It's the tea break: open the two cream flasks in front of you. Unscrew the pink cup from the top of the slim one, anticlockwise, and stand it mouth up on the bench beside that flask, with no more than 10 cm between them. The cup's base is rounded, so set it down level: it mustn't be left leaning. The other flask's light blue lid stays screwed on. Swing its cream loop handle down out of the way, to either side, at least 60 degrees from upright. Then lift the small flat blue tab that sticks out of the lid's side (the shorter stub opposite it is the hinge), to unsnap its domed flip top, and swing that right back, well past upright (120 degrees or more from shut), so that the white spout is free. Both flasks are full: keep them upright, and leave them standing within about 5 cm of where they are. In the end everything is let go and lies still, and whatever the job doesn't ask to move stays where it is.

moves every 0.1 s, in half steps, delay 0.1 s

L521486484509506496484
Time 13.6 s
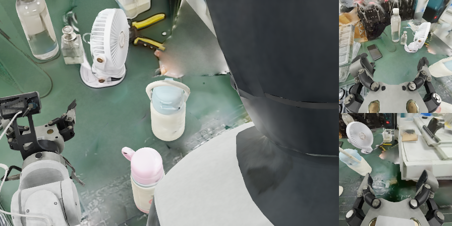C559 R558723407453529583587499549121e632695289 L437717385478527594597499523120e473707249

L545472469516512490484
L551472461516512490489
L550472458517512488500
L553472457518514487500
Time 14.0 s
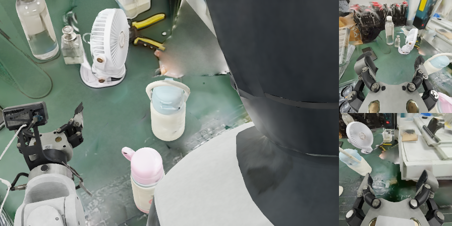C559 R558723407453529583587499549121e632695289 L445712380487517598598491515105e476704242

L547476461515512487500
L548474462513514487500
L552470459515516487500
L546474462513514488500
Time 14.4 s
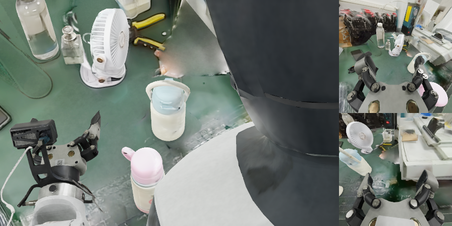C559 R558723407453529583587499549121e632695290 L455705372498505600598480503104e480698233

R481486520496494498476 L542480465511512487500
R463472538493488496476 L541476467513512488500
R453452550495486497484 L544476466512514486500
R465462538499490497500 L532484476507510490500
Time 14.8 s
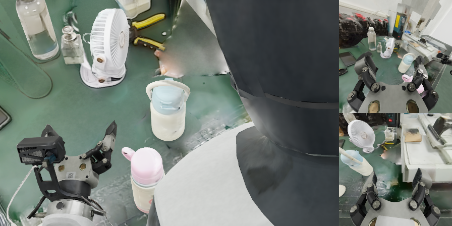C559 R554721411450534579584499554098e632699297 L464700365507495600596472492104e481693227

R462462535499488497500 L532484476507510490500
R454466538493486496500 L538478472511514487500
R450456546493484496500 L543476468512516486500
R464466536496490498500 L530484477507510490500
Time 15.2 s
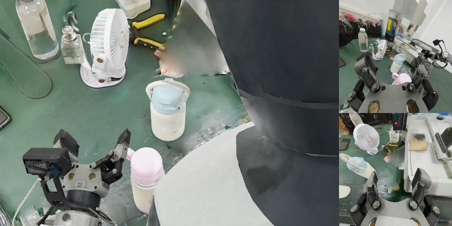C559 R546715418444540573579500561097e630705312 L471695360515487598592465481104e482689223

R456468516496486496500 L514494489495508462500
R438474498488478492500 L505498498488510431500
R443468498492478494500 L505500498488512438500
R450478479492480494500 L503502499488512438500
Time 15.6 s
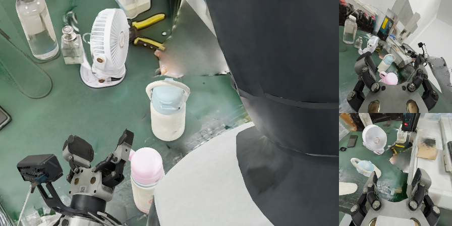C559 R536710420438547563571501570097e627708327 L474694358517485597574437477104e480687221

R451492455489478490500 L502504501487512428500
R455494451491478491500 L504504500488510436500
R461496449493482492500 L504504500488510440500
R462500441493482492500 L503502499488512434500
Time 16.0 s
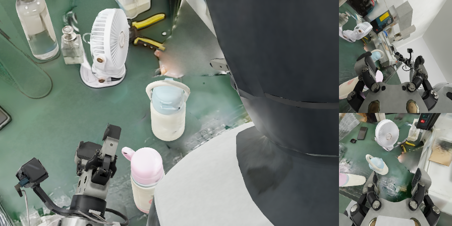C559 R528708412433555550561503579097e624708335 L473694358517485597533408480104e476686220

R461502436493480492500 L503502499488512434500
R462502434493482492500 L504504500487512433500
R462502434493482492500 L504502500487512428500
R463502439495482493500e499490533 L504500500488512436500
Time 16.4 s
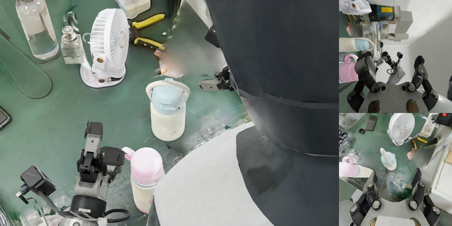C559 R521709400431562538551504586097e622708339 L474694358517485597482402488104e472685220

R465502440496482491500e501486543 L502500501487512433500
R464504437495482488500 L502500501487512424500
R467502445496484491500 L502498501491510437500
R467500445496484494500e488488541 L502498501489510432500
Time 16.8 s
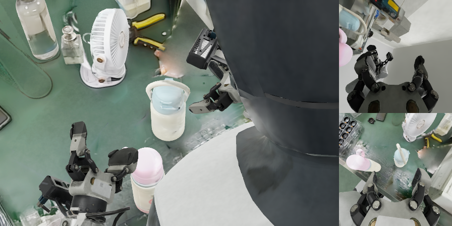C559 R514711388432568527541505591097e620707346 L474694358517485597436423500104e472685220

R466504438496484491500e487482552 L500500500485512419500
R475504452498486490500 L501498498490510439500
R475502456499486493500 L505528489485506472500
R472502453497486492500e477486542 L513558479475506487500
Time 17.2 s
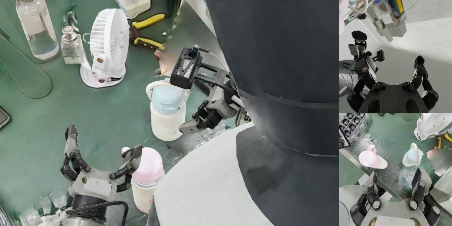C559 R509712377434573519532505595097e616705353 L474694358518486597409460511104e474685220

R475502456496488494500e482478549 L513558478477506493500
R478502464499488493500 L513556478477506493500
R478504460500488491500 L514564476473504491500
R478502464499490493500e474482538 L512558477477504493500
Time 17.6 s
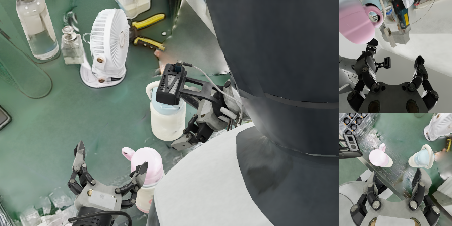C559 R504712369437577512524506597097e612703360 L477706354521501598407468521104e474682217

R479502467498490495500e482474545 L514558476477504493500
R483504471501490494500 L515566474473504491500
R485502472500492496500 L514558476475502492500
R486502475500494496500e480478530 L514558476477502493500
